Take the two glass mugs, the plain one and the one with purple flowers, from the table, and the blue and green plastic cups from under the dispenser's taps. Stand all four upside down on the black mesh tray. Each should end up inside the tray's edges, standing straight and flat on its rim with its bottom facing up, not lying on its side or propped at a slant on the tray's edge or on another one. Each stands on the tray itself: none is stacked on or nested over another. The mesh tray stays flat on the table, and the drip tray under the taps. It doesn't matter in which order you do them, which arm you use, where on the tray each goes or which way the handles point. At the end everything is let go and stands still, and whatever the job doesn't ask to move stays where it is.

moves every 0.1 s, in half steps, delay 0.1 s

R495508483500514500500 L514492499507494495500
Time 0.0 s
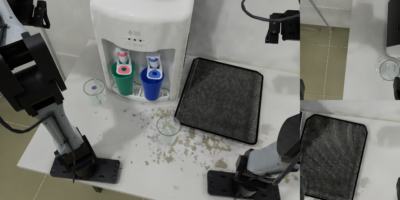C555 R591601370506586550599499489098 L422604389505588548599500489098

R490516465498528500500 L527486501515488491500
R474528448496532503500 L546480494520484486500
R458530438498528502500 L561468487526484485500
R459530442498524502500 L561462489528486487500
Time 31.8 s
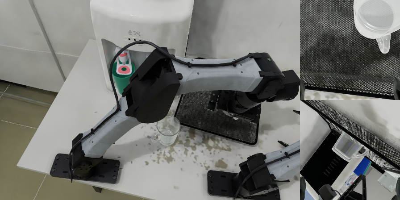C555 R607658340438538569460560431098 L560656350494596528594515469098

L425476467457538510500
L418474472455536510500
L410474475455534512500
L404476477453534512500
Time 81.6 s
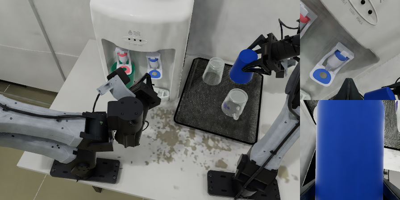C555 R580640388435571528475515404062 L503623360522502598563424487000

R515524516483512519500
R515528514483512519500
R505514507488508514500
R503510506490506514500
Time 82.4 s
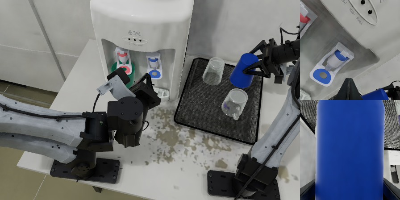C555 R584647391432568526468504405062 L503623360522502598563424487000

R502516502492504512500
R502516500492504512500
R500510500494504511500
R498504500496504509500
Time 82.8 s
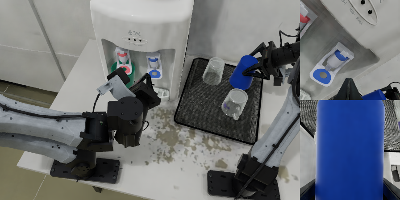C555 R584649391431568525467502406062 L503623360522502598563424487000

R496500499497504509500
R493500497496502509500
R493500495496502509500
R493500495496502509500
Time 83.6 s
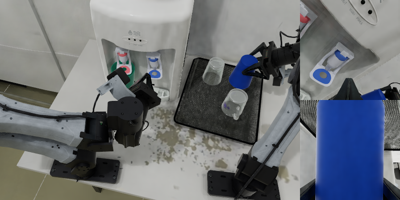C555 R584649392430566527466502406062 L503623360522502598563424487000

R497502494
hold
hold
hold
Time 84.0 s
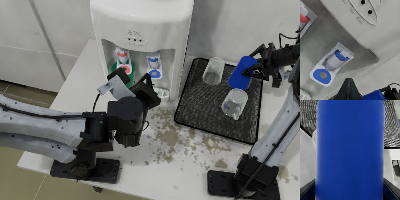C555 R584649391428565525465498406062 L503623360522502598563424487000

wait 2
R503516504504500497500
R503530506
R503530506
R503534508
R506534509506500497500
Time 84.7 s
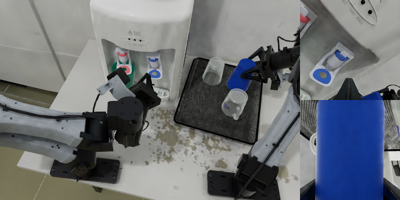C555 R584652391428565525465498406062 L503623360522502598563424487000

R503536508
R503528508
R503522508
R506520509
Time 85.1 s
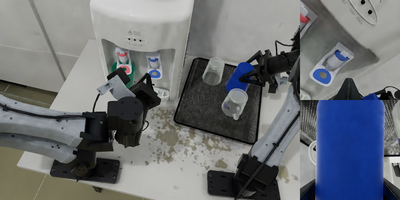C555 R583656390428565525465498406062 L503623360522502598563424487000

R503520508
R503524506
R503524504502500498500
R503524506
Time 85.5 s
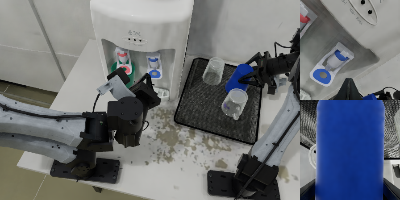C555 R583658390428565525465498406062 L503623360522502598563424487000

R503518506
R503516506
R503516504
R503516504
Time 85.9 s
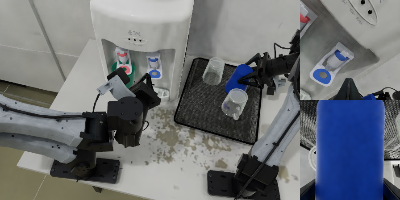C555 R583659391428565526465499406062 L503623360522502598563424487000

R503516504
R503516504
R504516501
R504514501
R506514501
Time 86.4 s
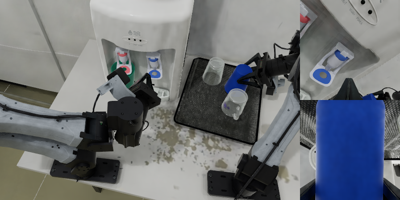C555 R583659391428564527465499406062 L503623360522502598563424487000

R506514501
R506512501
R504512499
R506510499
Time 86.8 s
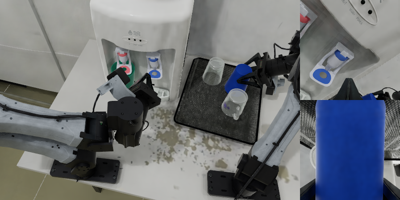C555 R583659391428563527465500406062 L503623360522502598563424487000

R506510499
R506510499
R504510497
R504510497
R504510497
R506510497
R506510497
R506510497
R504510497497498496536 L500502500500500500540
R504510497497498496536 L500500500500500500540
R500500498498500500521 L500500500500500500540
R494478499 L500500500500500500540
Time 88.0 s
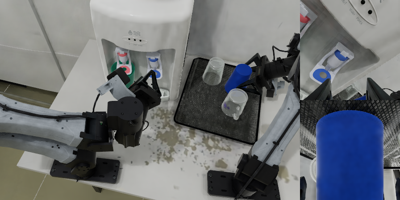C555 R585664391430567524466498406097 L503623360522502598563424487058

R492472501505500505500 L500500500500500500540
R492472501505500505500 L500500500500500500525
R494472501505500505500 L500502500500500500509
R494472503505500505500
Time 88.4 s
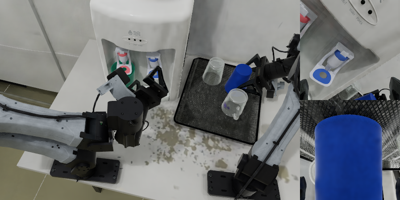C555 R584664391430567524466498406097 L503623360522502598563424487092

R494476503
R497482505
R501490504
R509478492500498500500 L496514501501498508500
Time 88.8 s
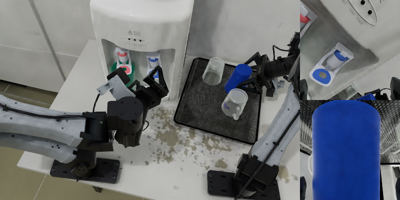C555 R584661391428565525466499406097 L503623360522501598563423487092

R515464481496496501500 L494526503501496516500
R533446480498498498500 L491544504501494528500
R547436479497500496500 L487556506500492535500
R543444480497500494500 L483552507500492533500
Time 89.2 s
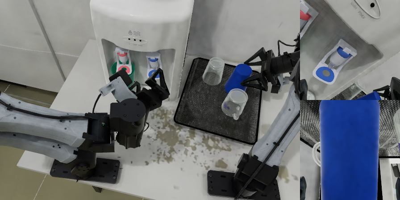C555 R588653390428565527466501406097 L503627360521503598569429487092

R508444476500492488500 L477556510500490536500
R473446472503484481500 L473560511501488540500
R461454476505482481500 L472558511501488538500
R445464479508480476500 L470552512500488536500
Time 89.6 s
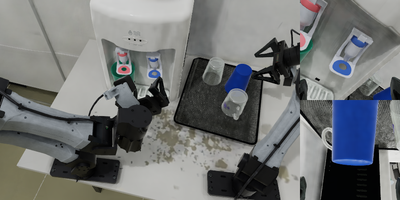C555 R588642389432567528469508405097 L502636361518507598582443489092

R437480477508480476500 L468546512500486535500
R437494477506480477500 L466546512500486535500
R437496477510480474500 L462546515498484537500
R439498478513482473500 L458550516499484541500
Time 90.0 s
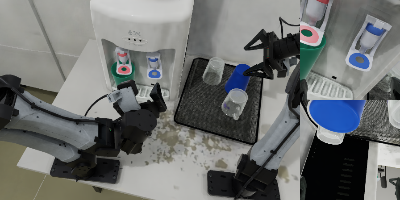C555 R576635385435572525482517403097 L499642362512510599589456493092

R443500478515484473500 L458544516499484539500
R445498475518484474500 L456544516499482539500
R447498475520486474500 L456538518498480537500
R451502474518486474500 L456534518498480535500
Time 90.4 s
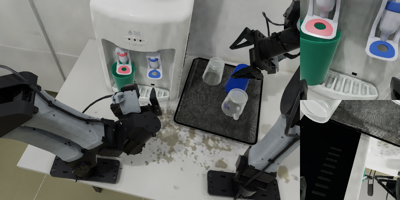C555 R564630378439575525496528404097 L495649365503513599597475500092

R452500472522486474500 L455530520497480531500
R454500470524486473500 L456528524497478531500
R461504473522490476500 L460526524497480527500
R461502473526488475500 L463522521498480523500
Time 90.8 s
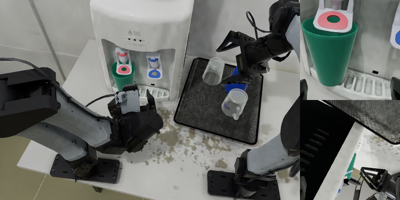C555 R553627369443578526510539408097 L489655368492516598599491510092

R459504475530488474500 L467516520499482518500
R471510487527492479500 L473510517500486512500
R469508495531490478500 L482502511501490508500
R466508502537490477500 L489496504502494502500
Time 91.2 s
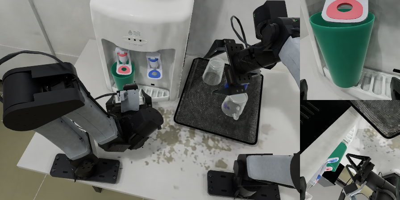C555 R545625361446578531523549416097 L486657371484516597599499516092

R448508507542484476500 L490498502
R442500515547484479500 L490498502
R467498532538496485500 L490500502
R469500542535500490500 L490500502
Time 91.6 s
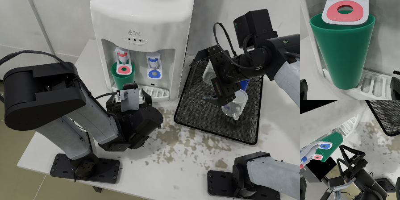C555 R534625354446577535540560431097 L486657371484516597599498516092

R467500544531502492500 L492500499
R460500540529500493500 L492498499
R464496539528500495500 L494498499
R473496539524504498500 L494500499
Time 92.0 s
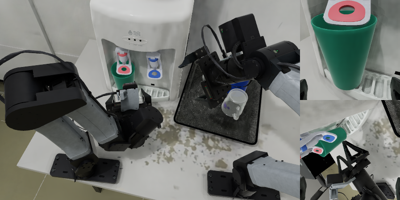C555 R529625355447575539546565439097 L486657371483516597598499517092

R476498539520504498500 L496500499
R478498534518504499500
R480498534516504499500
R479502532514504499500
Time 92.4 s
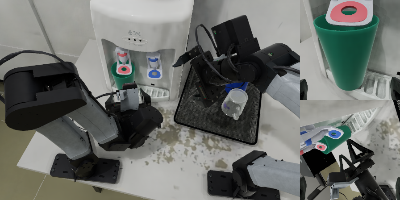C555 R526624356446573542548568444097 L485657371482515597598500518092

R479504530514504499500
R479506530512504500500
R483506531512506500500
R490504534510508500500
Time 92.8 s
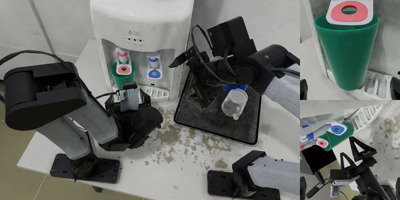C555 R524624355445572542549569446097 L485657371482515597598500518092

R492506534510508498500
R493506532510508498500
R493506532508508499500
R493504532508508501500
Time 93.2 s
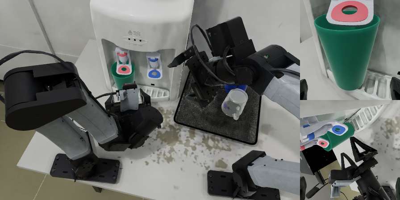C555 R523625356446572543549569446097 L485657371482515597598500518092

R493502528508506501500
R494498521509504503500
R495492515507502503500
R497494509
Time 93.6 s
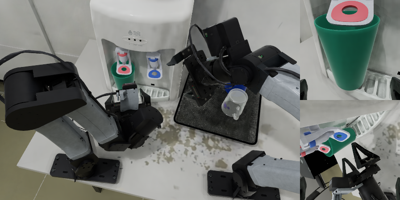C555 R523625359446571546547571447097 L485657371482515597598500518092

R498496502
hold
hold
hold
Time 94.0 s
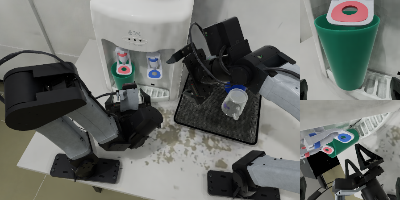C555 R523625360446570547547571448097 L485657371482515597598499518092

L502496510500498500500
L502494520
L503494526500494500500
L509496527
L513496526498500500500
